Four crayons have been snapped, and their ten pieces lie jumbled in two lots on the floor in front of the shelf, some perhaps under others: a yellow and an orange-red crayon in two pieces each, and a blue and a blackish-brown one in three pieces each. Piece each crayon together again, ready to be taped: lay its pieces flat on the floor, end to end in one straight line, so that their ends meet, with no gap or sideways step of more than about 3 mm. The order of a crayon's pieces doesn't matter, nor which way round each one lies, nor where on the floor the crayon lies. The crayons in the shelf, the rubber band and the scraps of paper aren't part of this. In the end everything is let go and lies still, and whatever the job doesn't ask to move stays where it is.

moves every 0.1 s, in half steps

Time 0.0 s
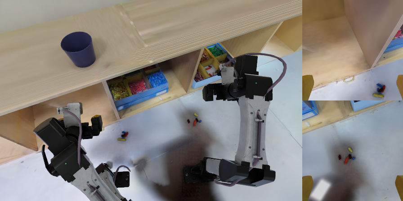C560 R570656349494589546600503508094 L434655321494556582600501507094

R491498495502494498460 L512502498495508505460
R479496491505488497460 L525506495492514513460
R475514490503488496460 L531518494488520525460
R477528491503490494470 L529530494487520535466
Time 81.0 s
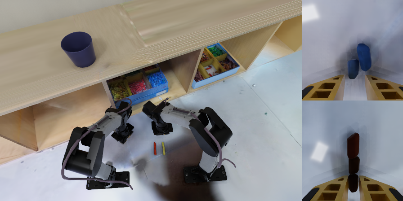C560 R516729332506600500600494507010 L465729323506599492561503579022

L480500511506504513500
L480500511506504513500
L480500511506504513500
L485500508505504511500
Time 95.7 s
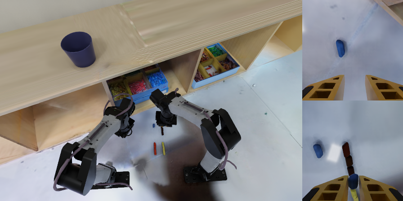C560 R516718337496600499600504494010 L465717330499599514552488585022

R409516483497476508490 L471508502502476498500
R413516484497476508490 L479510503502480498500
R441508490497484508490 L486506502502486500500
R454512496499486508490 L488510496498492502500
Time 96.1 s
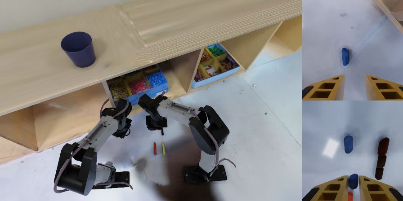C560 R506722335495600496600505505010 L462719330498599515544487589022

R458516498499488508490 L487516494493498505500
R460520498499486508490 L485518492491498505500
R478516495497490504490 L489514494493500505500
R494510497498496502490 L492508497
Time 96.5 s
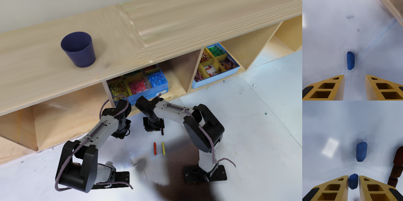C560 R503726335495600496600505508010 L461720329497599512543491590022

R501508496 L494504499
R505512497496498499490 L494504499
R511516493494500497490 L494504499
R514518490495500495490 L496502499
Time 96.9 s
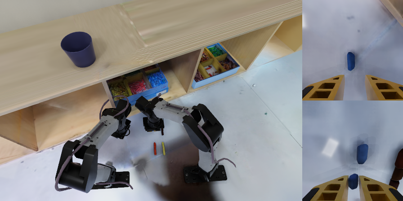C560 R502727335495600495600505508010 L461721329496599512543491590022

R518518490495502495490 L496502499
R518516490495502495490 L496502499
R515514492 L496502499
R511510495 L496502499
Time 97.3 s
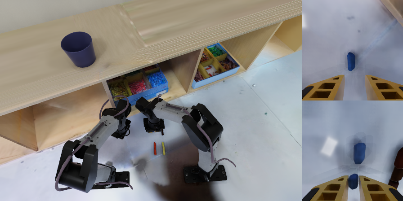C560 R503728334496600494600504508010 L461721329496599512543491590022

R511510495 L496502499
R511510495
R511508495
R511508495
R511508495
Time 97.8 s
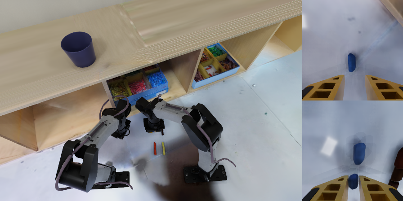C560 R503728334497600494600504508010 L461721329496599511543492590022

R511508495
R511508495
R508506497
R504504499
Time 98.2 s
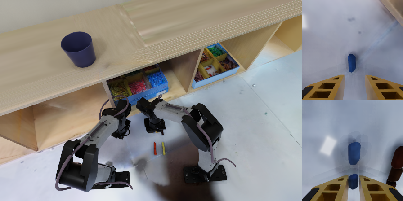C560 R505729333498600493600503507010 L461721329496599511543492590022

hold
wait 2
R499500504502502500490 L500484498505500497500
R499500508504504501490 L503468494509500495500
R498500514508504499490 L497468481509500493500
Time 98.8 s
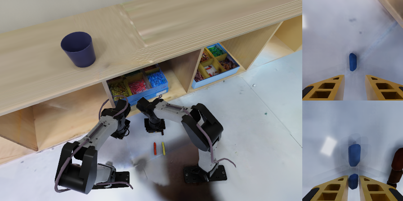C560 R504729334497600494600503507010 L460719328496599513543490590022

R500500516508504499490 L491474475509500493500
R500500516508504497490 L490488468503502492500
R501500510506502497490 L497494477501502494500
R500500512508502499490 L501494482501504494500
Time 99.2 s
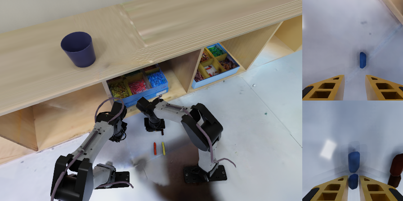C560 R504729336497600498600503507010 L458717325497599515543488590022

R498498516508502499490 L501494482501502494500
R500498512506502499490 L500498484501502496500
R501496508 L500506488498502498500
R499496508 L499510490496502499500
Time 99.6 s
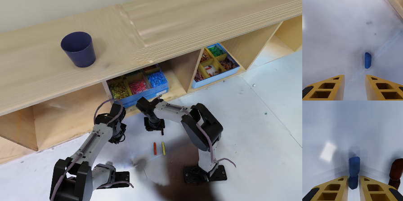C560 R504730337498600500600502507010 L457718323496599514543489590022

R499496508 L497512490494500499500
R499496508 L497514492494500501500
R499496508 L499510494
R497496506 L501506496
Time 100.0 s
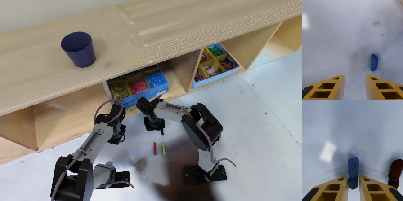C560 R504730337498600500600502506010 L456719322496599511543492590022

R497496506
R497496506
R497496506
R495496505
R495496505
R495496505
R495496505
R495496505
R495494505
R495496503
R495496503
R495494503
R495494503
R495496503
R495496503
R495494503
R495496503
R495496503
R495496503
R495496503
R495496503
R495496503
R495496503
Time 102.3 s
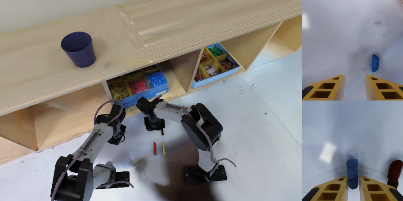C560 R505730337498600500600502506010 L456720321496599511543492590022

R495496503504500501514 L509488509505500497500
R495496503504500501513 L516478516509500495500
R496496501502500500510 L519474525511500493500
R496496499 L520472533511500493500
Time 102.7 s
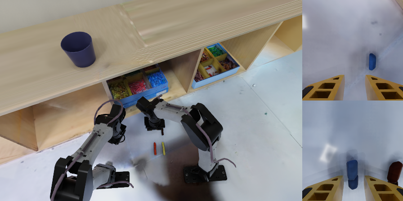C560 R505730338498600501600502505022 L456718322496599513543490590022

R490466499505494507500 L520478533509498495500
R486436500510490512500 L518484527507498495500
R484424500512488514500 L516490518
R498420500512490514500 L516492518
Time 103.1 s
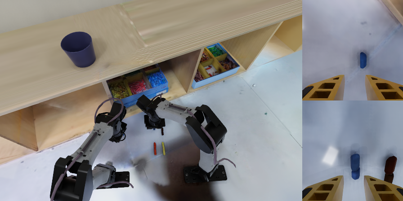C560 R504724339494600505600505506022 L457717325497599516543487589022

R517430494507490509500 L517494521
R546448486504492503538 L517492523
R569464485504492503538 L515492520501496496500
R579480481502494500518 L516492518
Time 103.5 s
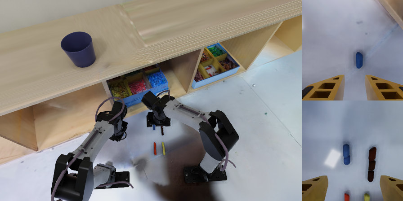C560 R508716339491599509599508507059 L458717326497599516543487589022

R588488476501492496500 L516492518
R589488472501490496500 L516492518
R586486474501490496500 L515492520
R585480472500490498500 L515492520
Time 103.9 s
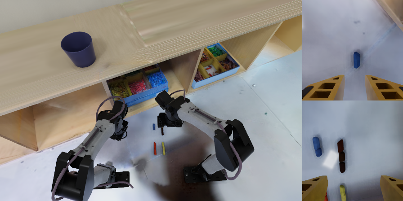C560 R523713337492599511600507505059 L459717327497599515543487590022

R585480472500490498500 L516492518
R579482471498490498500 L516492518
R579482469498488498500 L516492518
R579484469498488498500 L515492520
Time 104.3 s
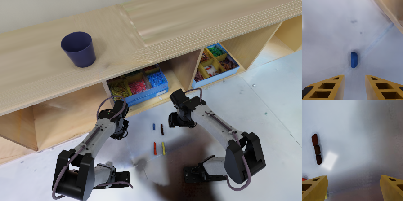C560 R537708336494599512600506504059 L459717328497599515543487590022

R577484468500488500500 L515492520
R575484470500486500500 L515492520503496496500
R577484468498486498500 L516494518
R573486468498484498500 L516494518
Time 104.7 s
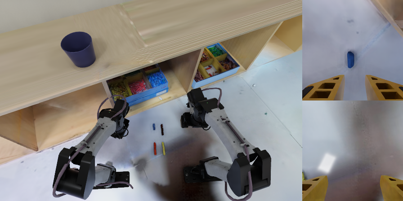C560 R552704334496599515600504502059 L460717329497599516542487590022

R570482474500484498500 L516494518
R564480479502484498500 L516494518
R553478483504482499500 L516494518
R534480489506482501500 L514494518
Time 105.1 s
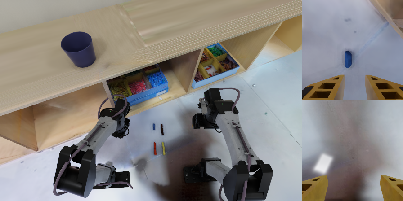C560 R563701332498599515600502502059 L461718330497599515542487590022

R525480491506484503500 L512496516
R521480491504486503500 L510498514500496498500
R513484494504486503500 L510498512
R503494494502488502500 L507504507496498499500
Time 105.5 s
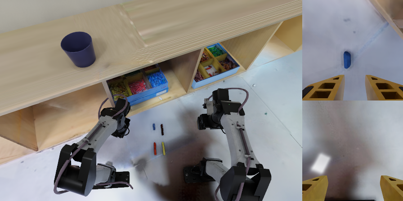C560 R569700331499599516600500505059 L461718330497599515541488590022

R495502491497492504500 L504506503
R495508491495494503500 L502508500496498499500
R495514489494496503500 L498510498496498501500
R498518488492496503500 L497514494494498501500
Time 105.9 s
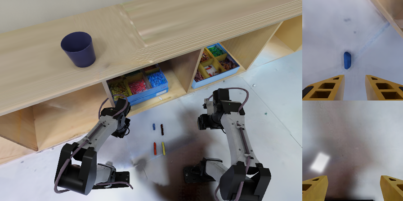C560 R569700331499599515600500505059 L461719330497599514541488590022

R498522486490498503500 L493518491492498503500
R498524484490498503500 L493518491492498503500
R496520483492498503500 L495514493494498503500
R496518485494498503500 L497510495
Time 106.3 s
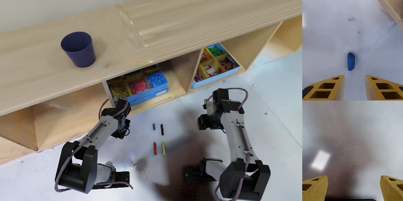C560 R569701330499599512600501505059 L461720329496599512541490591022

R496514487495496503500 L496508497
R494514487495496503500 L496508497
R494514487495496503500 L496508497
R494514487495496503500 L496508497
R494514487495496503500 L496508497
R494514487495496503500 L496506497
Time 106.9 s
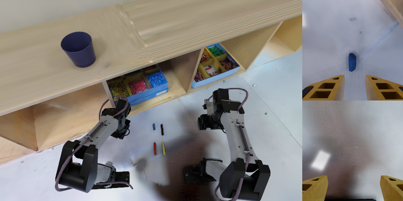C560 R569702330499599512600501505059 L461721329496599511541491591022

R494514487495496503500
R495510489
R497504494
R496500497
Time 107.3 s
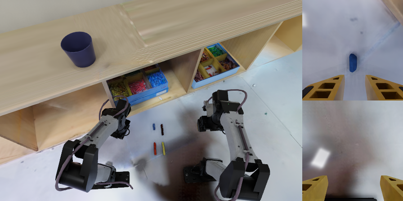C560 R569703329498600510600501505059 L460721329496599511541492591022

hold
R496500497
R496500499
R496500497
R496500497
R496498499
R496498499
R496498499
R496498499
R496498499
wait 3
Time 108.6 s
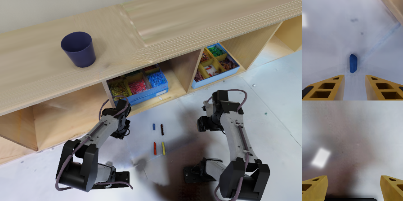C560 R569703329498599510600502506059 L460721329495599511541492591022

hold
hold
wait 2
L500512502496502501500
L499522504494502503500
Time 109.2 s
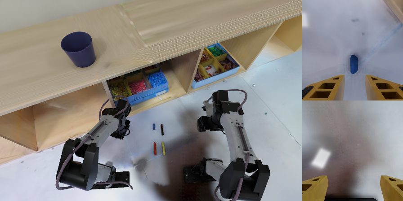C560 R569703329497599510600502506059 L460722328495599509541494591022

L499522504494502503500
L499518506495502503500
L499514506
L499514506497504504500
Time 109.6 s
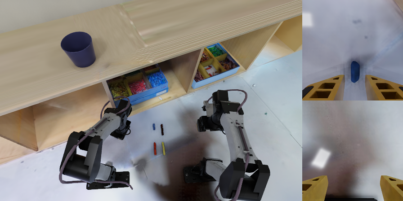C560 R569703329497599510600502506059 L460726329493600505541498591022

L499512504
L500512502498504502500
L500512502498502502500
L500510500
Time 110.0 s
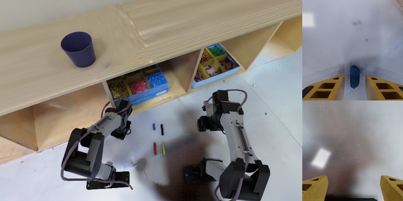C560 R569703329497599510600502506059 L460728329492600504541500591022

L500510500
L502504502
hold
hold
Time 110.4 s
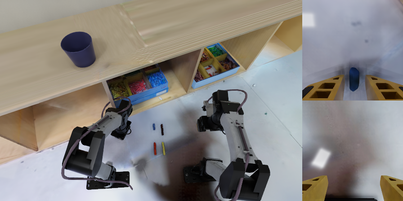C560 R569703329497599510600502506059 L460728329492600504541500591022

hold
L500502500498502500478
L500502500498502500478
L500502500500502500490
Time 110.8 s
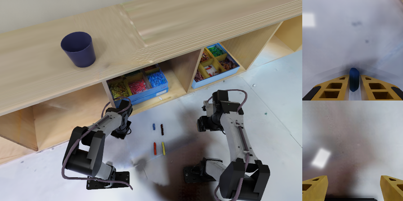C560 R569703329497599510600502506059 L460729329492600503541500591010

L500500500500502500490
L500500500500502500490
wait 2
L505470505509500495490
L511440510519496493490
L527418520522508489490
L541410526518522488490
L562434521507536491490
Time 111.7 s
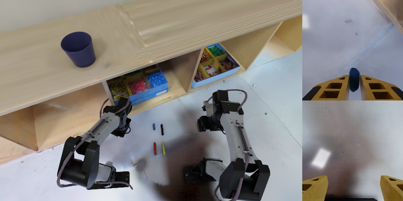C560 R569703329497599510600502506059 L462719331494599510544493589010

L578458509499546494490
L587474502497552494490
L587482500497552495490
L585484498497552495490
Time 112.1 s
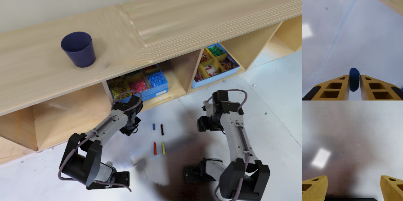C560 R569703329497599510600502506059 L473716331497599510565495575010

L585484498497552494490
L583486498497552494490
L583486498495552493490
L587490498497554494490
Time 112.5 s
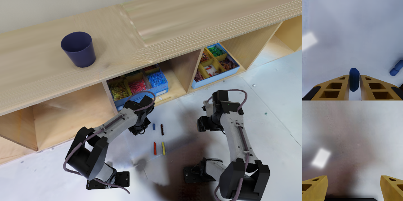C560 R569703329497599510600502506059 L485715331499600508582496556010

L591492501499554494490
L589500496497554494490
L589504496497554494490
L587516498499554492490
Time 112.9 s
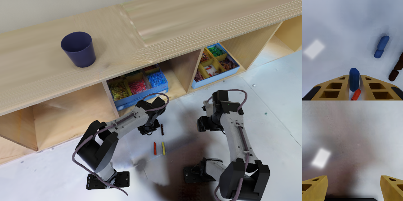C560 R569703329497599510600502506059 L496717331501600506594497533010

L583520498499552492490
L563514497499540494490
L544516492497530494490
L531518492497524494490
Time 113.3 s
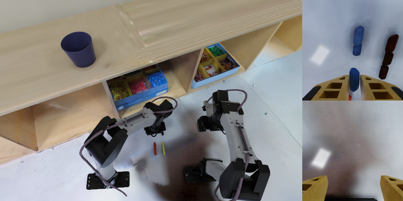C560 R569703329497599510600502506059 L503722332503600506599497515010

L524522489495520495490
L519526482492518499490
L515520480494514499490
L508516483494510499490
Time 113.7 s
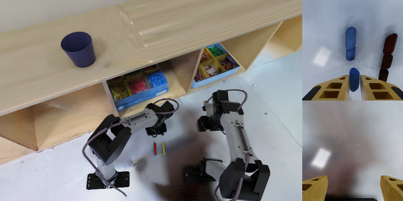C560 R569703329497599510600502506059 L505725331502600505600497509010

L502512488496506499490
L497512492496504501490
L495514493495504503490
L493514495
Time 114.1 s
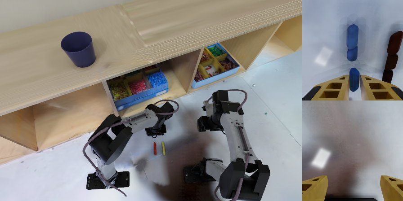C560 R569703329497599510600502506059 L504727331501600504600498508010

L493512495
L497508495
L498504498
hold
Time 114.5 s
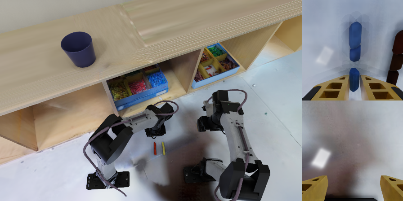C560 R569703329497599510600502506059 L504728330501600503600499507010

hold
L499502504502502500490
L501502510506506501490
L498500516508506503490
L497500518510504503490
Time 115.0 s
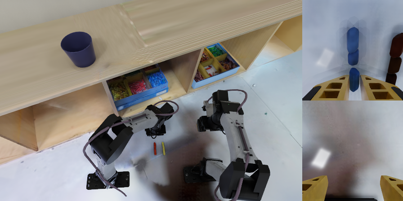C560 R569703329497599510600502506059 L504728332501600506600499505011

L498500514508502503490
L497500510
L497502508
L499502506
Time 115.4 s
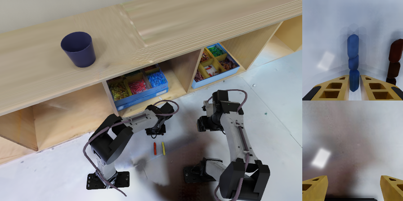C560 R569703329497599510600502506059 L504728333500600508600500505011

L499500504
L501500504
L501498504
L501498504
L501498504
L501498504
L501498504
L501498504
L501498504
L501498504
L502498502
L504498503
L504498503
L504498503
L504498503
L504498503
L504498503
L504498503
L504498503
L504496503
L504496503
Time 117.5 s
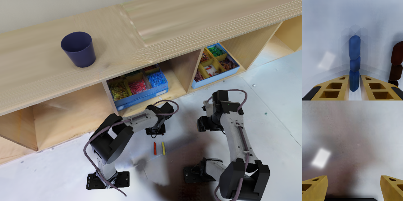C560 R569703329497599510600502506059 L503728333499600508600500504011

hold
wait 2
L500500500502500500514
L500500500502500500513
L500500498502500500510
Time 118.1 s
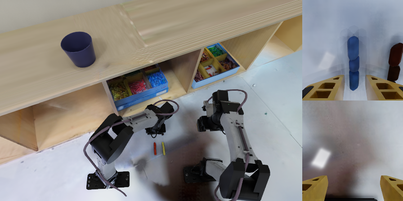C560 R569703329497599510600502506059 L503728334500600509600500504022

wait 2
L499500496
L499500496
L499500496
L506466497505496493500
L512430498510494485500
L523410497512496484500
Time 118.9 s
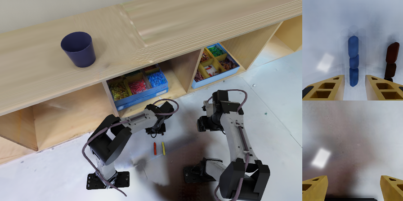C560 R569703329497599510600502506059 L504724334501599511600498505022

L533402497512498484500
L532400476506500489538
L521396454501500494538
L517394448501500494518
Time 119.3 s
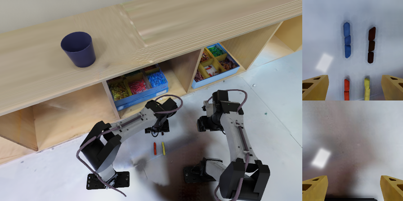C560 R569703329497599510600502506059 L506709330503599512600497504059

L521398452503500492500
L517424464503498492500
L512446473501498494500
L501476482500496500500
